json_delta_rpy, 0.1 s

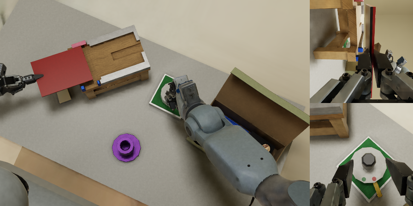R 486 -94 152, 40 41 -82, 71 -70 -1, 48. L 345 314 169, 67 -74 -6, 5 -4 100, 5. Camera 140 -180 1380, 22 10 -97, 41 -91 0

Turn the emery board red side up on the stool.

{"right": {"grip": 0.49}, "left": {"position": {"x": 0.4, "y": -0.1, "z": -2.7}, "grip": 0.00}}
